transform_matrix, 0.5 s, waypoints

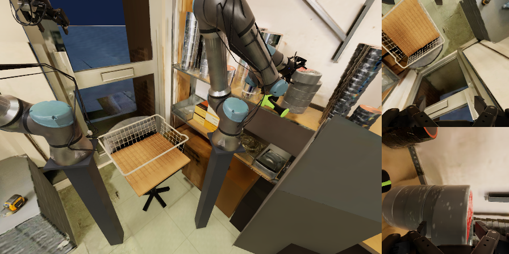R 169 -796 219, 5 -93 -37, 2 -37 93, 88. L 372 426 320, 46 2 -89, 0 100 3, 88. Camera -567 1 482, 76 -21 -61, -20 -98 10
right matrix: 0.998 0.020 0.054 0.169 0.058 -0.374 -0.926 -0.796 0.002 0.927 -0.375 0.219; gripper: 0.088
left matrix: -0.890 0.000 0.456 0.372 0.012 1.000 0.024 0.426 -0.456 0.027 -0.890 0.320; gripper: 0.088

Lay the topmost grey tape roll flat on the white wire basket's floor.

right matrix: 0.999 0.017 0.048 0.169 0.051 -0.377 -0.925 -0.808 0.002 0.926 -0.377 0.259; gripper: 0.035
